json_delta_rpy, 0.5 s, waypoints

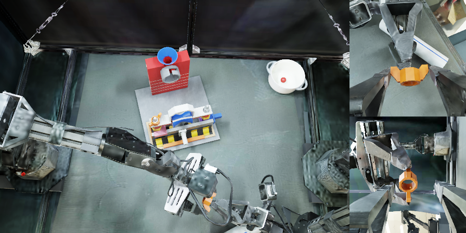R -116 -78 165, 41 90 16, 0 17 -98, 50. L -113 -58 181, -35 -68 -64, -92 38 9, 49. Camera -180 24 943, 36 2 -93, 5 -100 0

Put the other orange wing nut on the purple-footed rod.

{"right": {"position": {"x": 1.4, "y": 14.1, "z": 10.0}, "rotation": {"roll": 0.8, "pitch": 1.1, "yaw": 0.5}}, "left": {"position": {"x": -0.8, "y": 0.2, "z": -0.5}, "rotation": {"roll": 0.2, "pitch": 0.1, "yaw": 0.4}, "grip": 0.12}}
